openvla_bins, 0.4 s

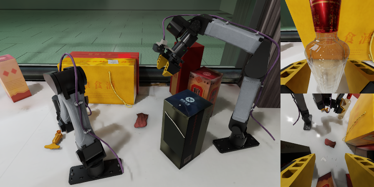R 96 -104 757, -63 72 30, -25 -54 80, 64. L -327 19 901, -1 -48 88, 100 0 1, 68. Camera 619, 0 -84 -54

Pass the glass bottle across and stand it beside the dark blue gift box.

128 128 128 128 128 128 176 159 71 88 146 139 156 156
